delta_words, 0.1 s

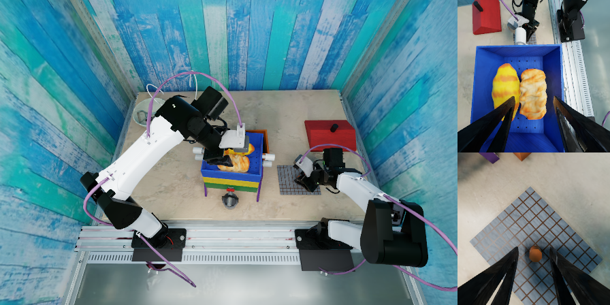R 279 823 343, -36 86 36, 70 -1 72, 43. L -7 574 315, 51 86 -4, -11 2 -99, 59. Camera 852, -2 87 49, 100 2 0

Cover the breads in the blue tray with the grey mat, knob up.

R right 3 down 6 cw 1 tipright 1 open 1 L left 4 up 7 away 1 tipnear 1 tipleft 1 close 1
